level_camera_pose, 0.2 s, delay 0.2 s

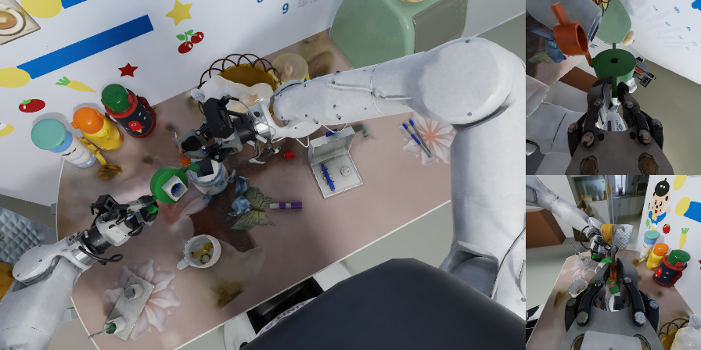R -158 616 214, -94 7 -35, -34 6 94, 10. L -254 709 121, 79 7 61, -31 -81 50, 9. Camera 914, 0 97 26, 100 0 0
R461654303406507465466506594010 L437677280579507561469419550009

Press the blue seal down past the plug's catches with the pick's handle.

R461654304406507465466506594000 L437677280578505562464423552000
